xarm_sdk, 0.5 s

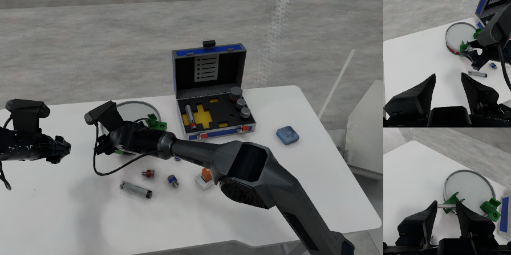R 391 177 118, 60 38 -71, 57 -82 4, 40. L 300 294 205, 57 -13 -81, -22 -98 0, 56. Camera -107 13 723, 65 -8 -76, -10 -99 2
right.set_servo_cartesian([390.8, 177.4, 118.1, 177.0, -44.9, 36.7])
right.set_gripper_position(340)
left.set_servo_cartesian([299.9, 294.1, 204.6, 179.8, -35.4, -12.4])
left.set_gripper_position(483)

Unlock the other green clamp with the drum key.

right.set_servo_cartesian([392.3, 177.4, 117.1, 174.2, -42.2, 62.0])
right.set_gripper_position(0)
left.set_servo_cartesian([300.0, 293.9, 204.6, 179.9, -35.4, -12.4])
left.set_gripper_position(487)
